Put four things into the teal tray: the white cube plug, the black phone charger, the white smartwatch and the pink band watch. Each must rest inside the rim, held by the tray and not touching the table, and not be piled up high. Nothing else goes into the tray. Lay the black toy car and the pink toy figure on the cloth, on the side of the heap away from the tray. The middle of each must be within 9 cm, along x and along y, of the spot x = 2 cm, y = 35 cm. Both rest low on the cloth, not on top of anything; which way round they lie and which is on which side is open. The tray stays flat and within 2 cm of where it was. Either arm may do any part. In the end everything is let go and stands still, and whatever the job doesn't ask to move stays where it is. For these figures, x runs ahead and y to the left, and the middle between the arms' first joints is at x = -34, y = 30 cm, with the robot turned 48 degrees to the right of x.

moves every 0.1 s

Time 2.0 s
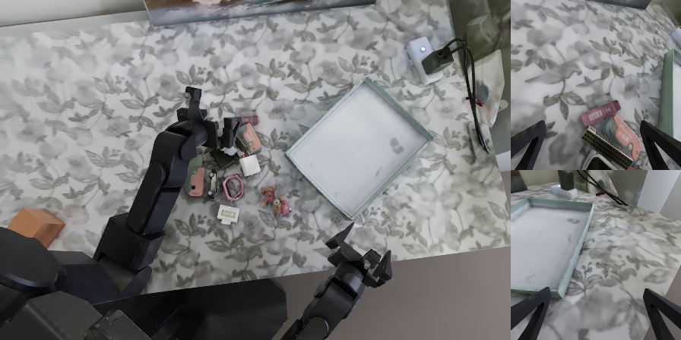C580 R565723249559539571577499437099e496717150 L480721322552563558586460467099e415719234

L503494495500505503500
L507487491501511506500
L512480485504518511500e478499532
L516478480504523514500e476497543
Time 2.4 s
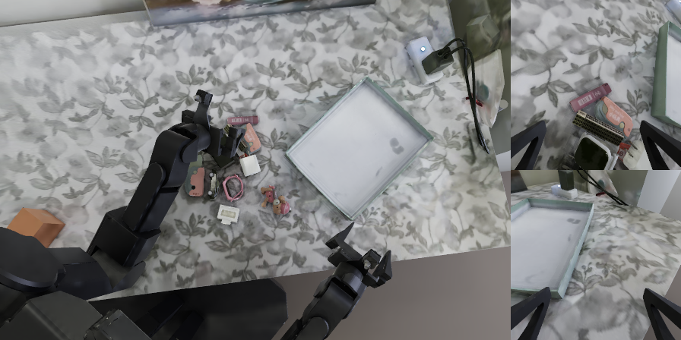C580 R565723249559539571577499437099e496717150 L483719315553572545582469453099e411719240

L521482477506527515493
L524489474505527514493
L524496470503528515491
L522497472503528515495
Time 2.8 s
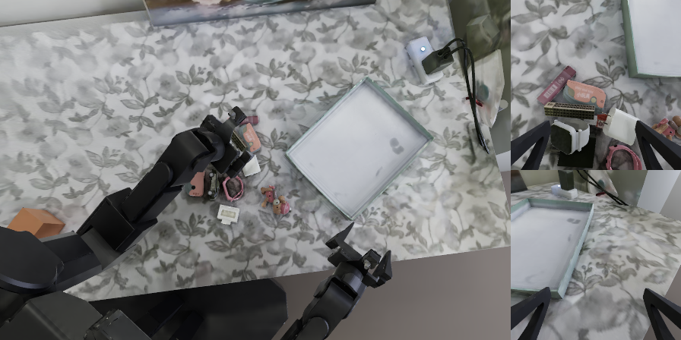C580 R565723249559539571577499437099e496717150 L490717304550581529565486426089e407717253

L523498473502527514493e495481562
L523500473502527515500e486452608
L517503476506529519493
L515503480508530520495
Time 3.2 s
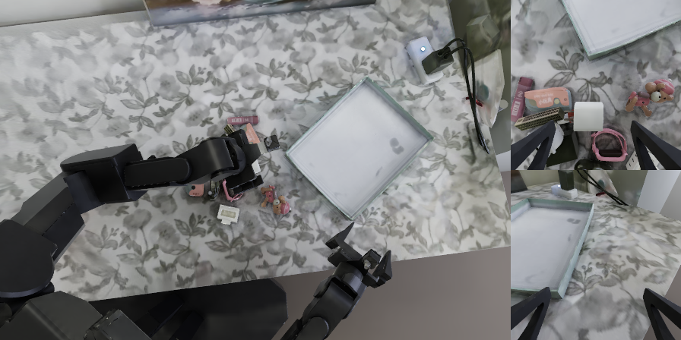C580 R565723249559539571577499437099e496717150 L499716290538592509528498404078e407698291

L523504470502529517492e544436567
L521504472504528517495
L518504479505526517493
L520505476503526517495e560447522
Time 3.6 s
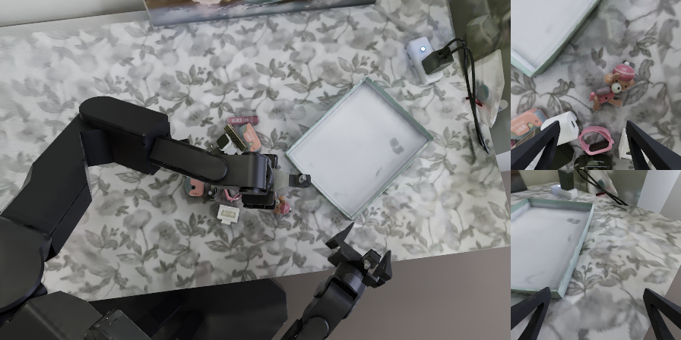C580 R565723249559539571577499437099e496717150 L506717277515599499488501401068e426676309

L522503476503524514494e559454512
L520501482504520511500
L513503489502512508500
L509503492501508505500
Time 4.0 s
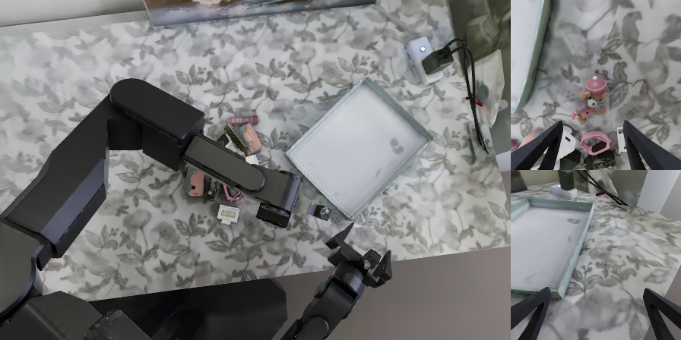C580 R565723249559539571577499437099e496717150 L512718269501600500464500407064e444664311

L504502497500504503500e515483501
L504499501e509485502
L504498503
L503500500
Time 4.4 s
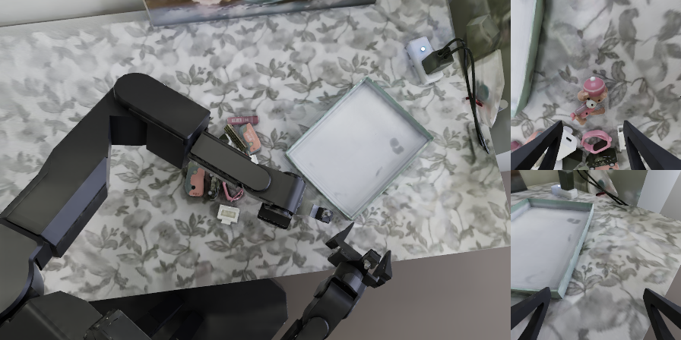C580 R565723249559539571577499437099e496717150 L512718269499600500462500408064e447660312

L502501499
L502501499
L502501499
hold
hold
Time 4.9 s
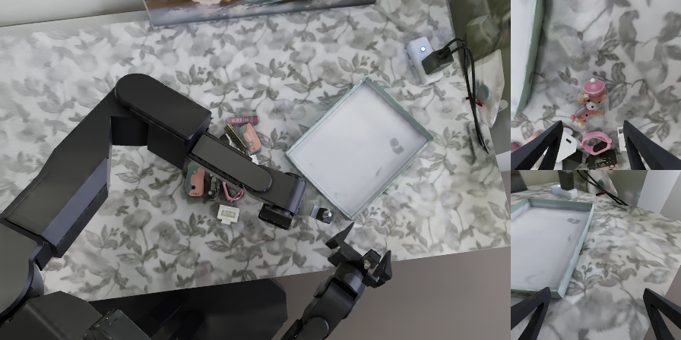C580 R565723249559539571577499437099e496717150 L512718269499600500462500408064e447660311

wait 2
L502509500500498500500
L504519499500495500500
L502530499500496500500
L498538497500498501500e509502495
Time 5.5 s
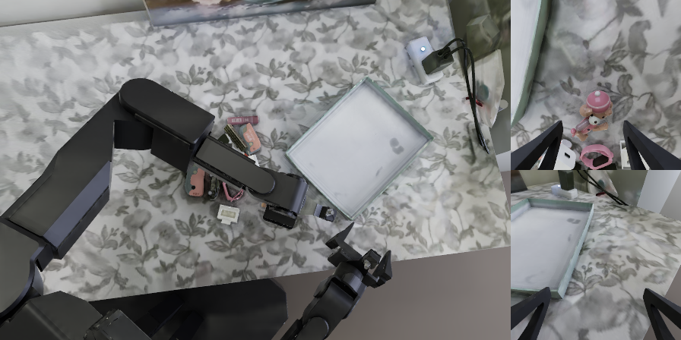C580 R565723249559539571577499437099e496717150 L515725268502600499466500406064e449662310

L495534499e511494497
L497522503502500503500
L503511504
L501511501
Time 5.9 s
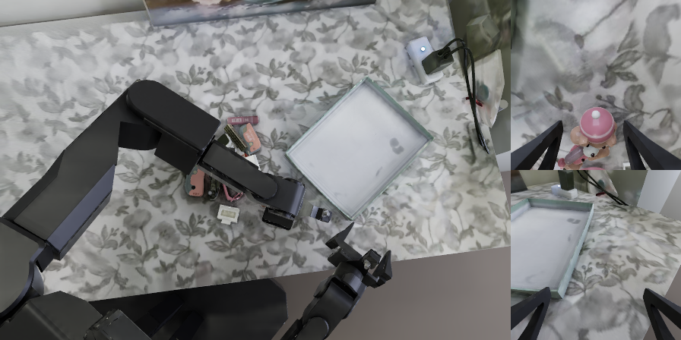C580 R565723249559539571577499437099e496717150 L514734269500600501467500406064e451661309

L498508500e505495500
L497505499e504494501
hold
L502498501
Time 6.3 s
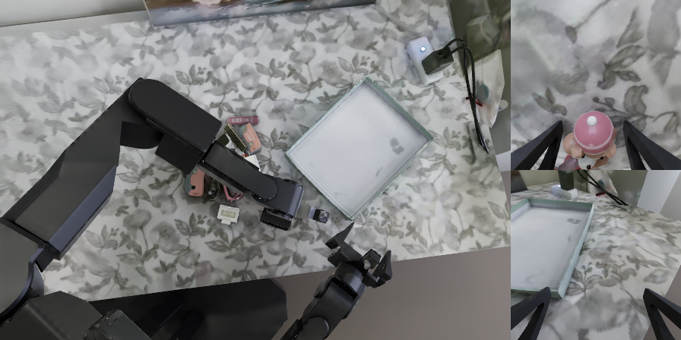C580 R565723249559539571577499437099e496717150 L513736268498600500466499406064e452660309

L502498500
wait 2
L501499500500500499494
L501499500500500499494
L500500499500500500488
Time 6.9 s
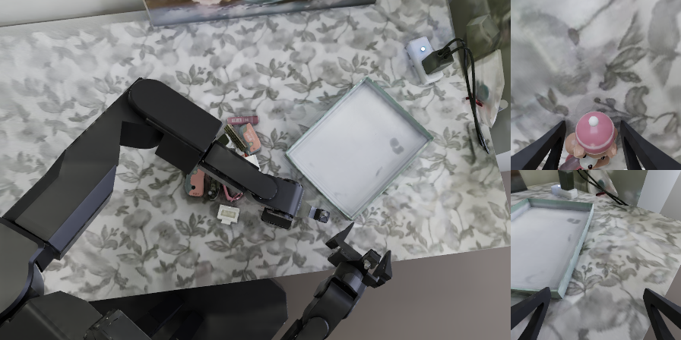C580 R565723249559539571577499437099e496717150 L513736268499600500467500406055e452660309

L500500500500500500488
L500500500500501500488
L500500500500501500488
L500500500500500500494
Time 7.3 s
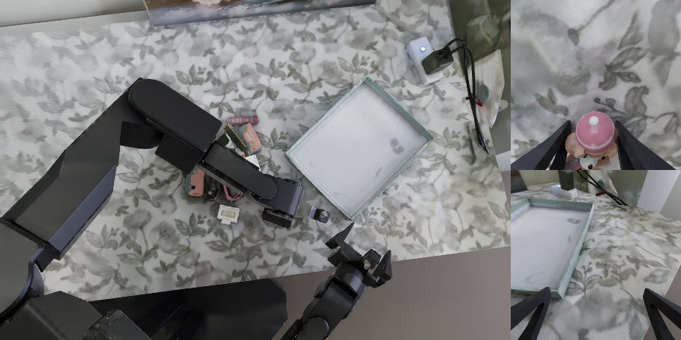C580 R565723249559539571577499437099e496717150 L513736268499600500466500406046e453660309

L500500500500500500494
L500489500500500500494
L500479500500500500504
L501465499
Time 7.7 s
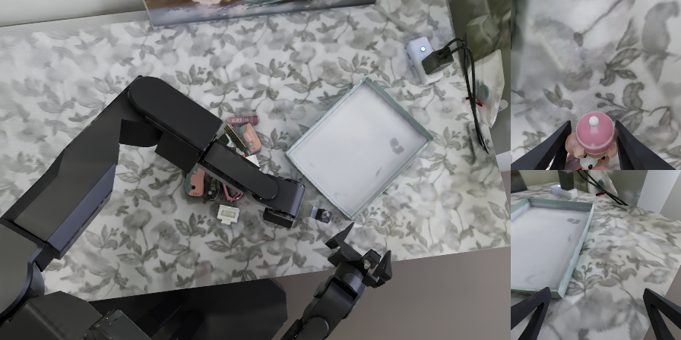C580 R565723249559539571577499437099e496717150 L514731268499600501466501406046e453657309

L500459498e503465510
L498468500e504465509
L497478506
L493495501
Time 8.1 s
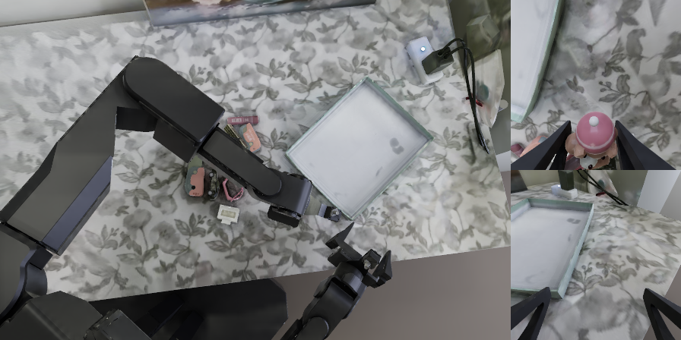C580 R565723249559539571577499437099e496717150 L516718268502600501466502406046e455647312

L491503499e498496502
L493504500e499496502
L494503502
L496501502
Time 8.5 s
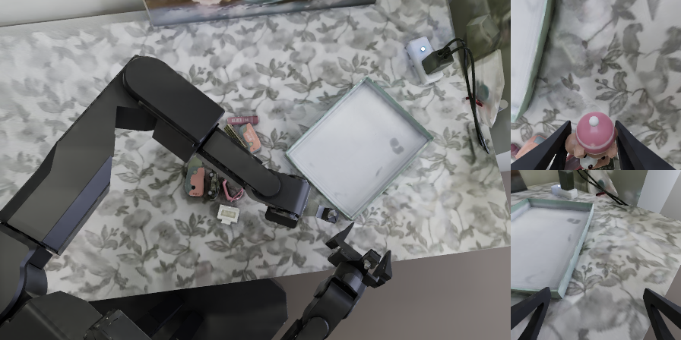C580 R565723249559539571577499437099e496717150 L515719268500600501466501406046e455646312

L496501502
L495501502
L497501502
hold
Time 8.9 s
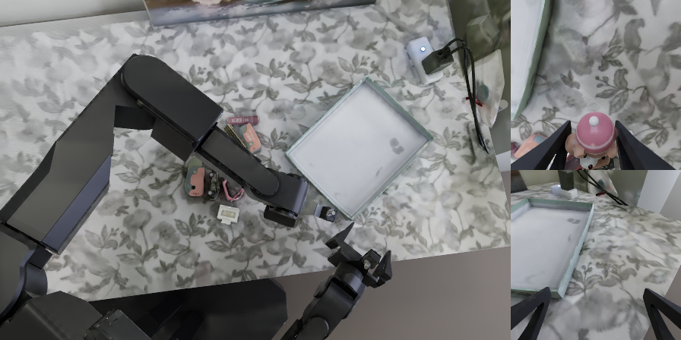C580 R565723249559539571577499437099e496717150 L514719268500600500466500406046e454646312

hold
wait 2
R491498506495496501500 L488500501500502500500
R481497511490493502500 L477500503500504500500
R467486524485486501490 L456500508500508500500
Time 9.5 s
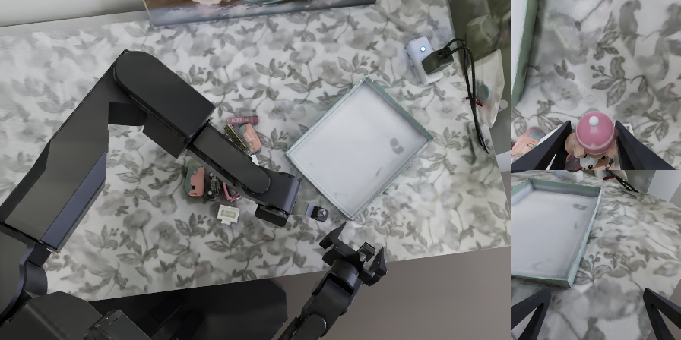C580 R560726251552552568581495442097e498717152 L508719269499600500463499407046e449645315

R458479531481482502490 L445500510501511500500e461482520
R455474536480480501488 L436499510500511500500e454479520
R453477536479480501494 L435497509501513500500
R449481538479480502490 L434499508500512500500
